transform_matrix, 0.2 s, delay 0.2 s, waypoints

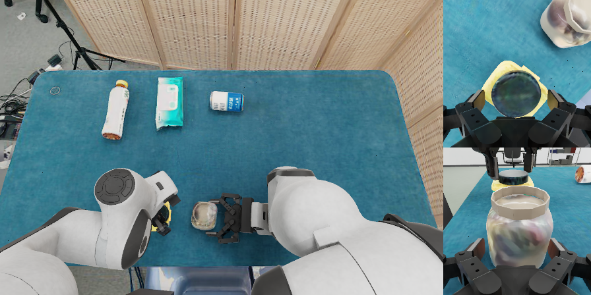R 329 49 29, -1 92 -39, 100 1 0, 85. L 319 201 87, -2 0 -100, -73 -68 1, 85. Camera 234 5 876, 36 3 -93, 8 -100 0
right matrix: -0.004 1.000 -0.011 0.329 0.389 0.011 0.921 0.049 0.921 0.000 -0.389 0.029; gripper: 0.085
left matrix: 0.678 -0.735 -0.017 0.319 -0.735 -0.678 0.004 0.201 -0.015 0.010 -1.000 0.087; gripper: 0.085

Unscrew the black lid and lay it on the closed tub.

right matrix: 0.006 1.000 0.000 0.327 0.373 -0.002 0.928 -0.007 0.928 -0.006 -0.373 0.055
left matrix: 0.677 -0.736 -0.003 0.319 -0.736 -0.677 0.004 0.202 -0.005 -0.001 -1.000 0.129
